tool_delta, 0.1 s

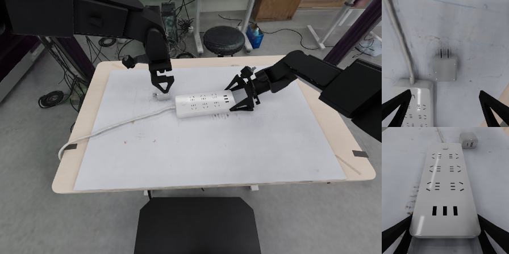R 142 448 373, -84 54 -12, -14 0 99, 84. L -98 389 413, 0 100 0, -20 0 98, 99. Base. Camera 469, 0 87 50, 100 0 0

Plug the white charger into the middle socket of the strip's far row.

R500500500500500500480 L502500515501499498501
